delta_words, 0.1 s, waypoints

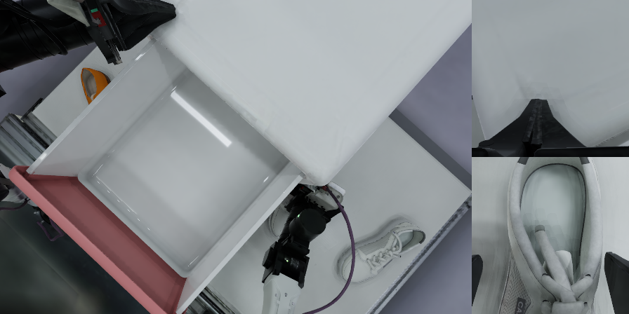R 192 803 -40, 44 58 69, 84 1 -54, 90. L -88 361 206, 91 15 39, 39 2 -92, 0. Camera 870, 0 100 6, 100 0 0

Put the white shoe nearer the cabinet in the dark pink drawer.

R right 4 down 15 near 2 tipaway 1 cw 1 tipright 1 L right 3 down 27 away 4 tipnear 4 tipleft 5
